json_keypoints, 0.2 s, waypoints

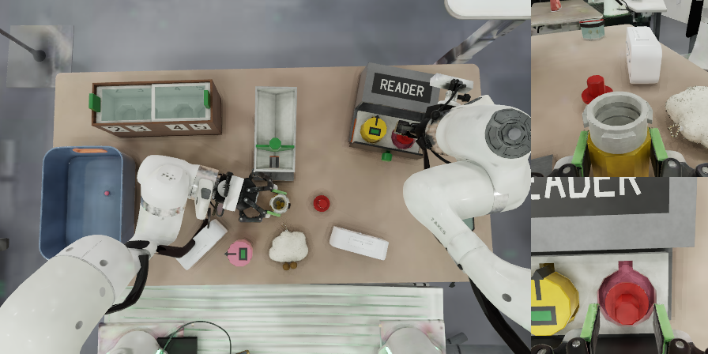R 623 -361 82, 23 -5 -97, -24 -97 -1, 44. L 451 -26 43, -27 -95 -18, -96 27 1, 47. Camera 457 -1 845, 8 1 -100, -2 -100 -1
{"right": {"points": [594.9, -354.5, 199.1, 630.4, -329.8, 82.7, 615.0, -391.8, 82.3]}, "left": {"points": [483.5, 87.1, 65.2, 418.9, -17.2, 43.4, 483.3, -35.5, 42.9]}}

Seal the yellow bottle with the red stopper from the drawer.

{"right": {"points": [594.6, -354.5, 185.7, 630.6, -329.5, 69.4, 615.1, -392.0, 69.0]}, "left": {"points": [483.6, 87.0, 65.0, 438.0, -22.7, 43.1, 464.5, -30.2, 43.0]}}
